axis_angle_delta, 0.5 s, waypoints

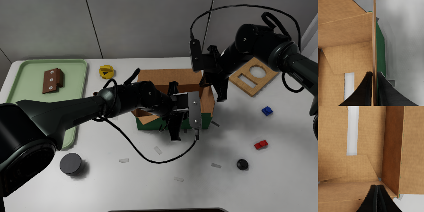R 414 -144 151, 17 31 -94, 98 6 20, 0. L 332 -94 107, 21 -59 -78, -96 1 -26, 3. Camera -1 -2 698, 53 -1 -85, -2 -100 0

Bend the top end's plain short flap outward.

right position: 0.1 -4.7 -2.3; rotation: -0.38 0.87 -0.31 1.1; gripper: 0.1
left position: -0.2 0.0 -0.2; rotation: 0.03 0.94 -0.34 0.2; gripper: 0.0
